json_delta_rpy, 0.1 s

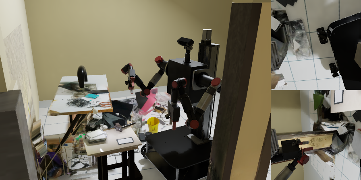R 474 -115 269, 33 85 -41, -6 -41 -91, 70. L 382 312 129, 1 0 -100, -33 -94 0, 70. Base. Head 0 34. Camera 1240 1477 904, -42 -84 -34, -90 45 0

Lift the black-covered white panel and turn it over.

{"base": {"forward": 4.9, "left": 1.6, "turn_left": 0.2}}
